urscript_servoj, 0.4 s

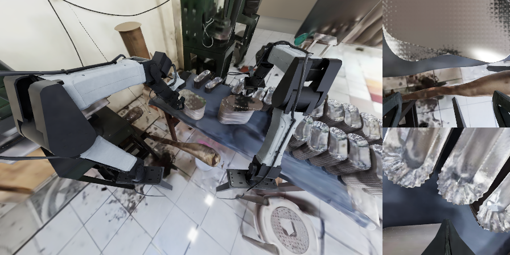R joints -7 124 114 -69 -1 -2, 462 -309 112, 19 0 -98, -7 -100 -1, 0. L joints -21 88 73 -51 9 18, 328 108 152, 32 -29 -90, -65 -76 1, 98. Camera -84 4 545, 55 4 -83, 4 -100 -2
servoj([-0.1151, 2.1626, 1.9844, -1.2018, -0.0195, -0.0403]) # right
rq_move(255) # right
servoj([-0.3589, 1.5299, 1.2667, -0.8840, 0.1533, 0.3078]) # left
rq_move(2) # left

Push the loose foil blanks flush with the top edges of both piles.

servoj([-0.2727, 2.0696, 1.8537, -1.1498, -0.0514, -0.2166]) # right
servoj([-0.3759, 1.6323, 1.1713, -0.7432, 0.1171, 0.3019]) # left
rq_move(0) # left
